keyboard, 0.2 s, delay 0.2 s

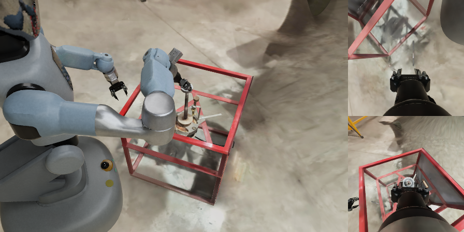R 59 881 942, 42 82 39, 68 0 -74, 50. L -323 1218 1207, 17 98 8, -88 19 -45, 57. Camera 1469, 0 76 65, 100 0 0

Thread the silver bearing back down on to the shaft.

R> f4 x33
